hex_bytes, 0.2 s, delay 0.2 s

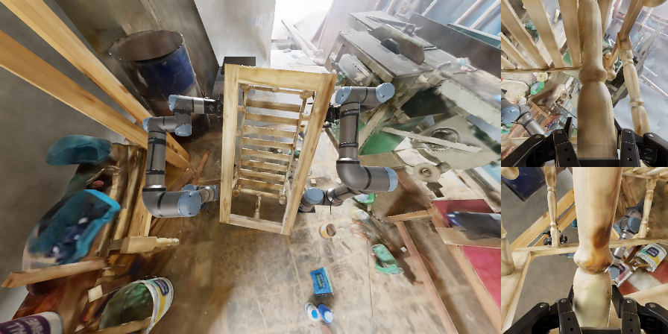R 344 553 608, -97 14 -21, 25 74 -62, 51. L -96 539 676, 93 30 21, 12 -80 59, 53. Camera 1390, -1 87 49, 100 1 0

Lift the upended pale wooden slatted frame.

8008008008008008006A28087FF80D7F47FA7FF4B3
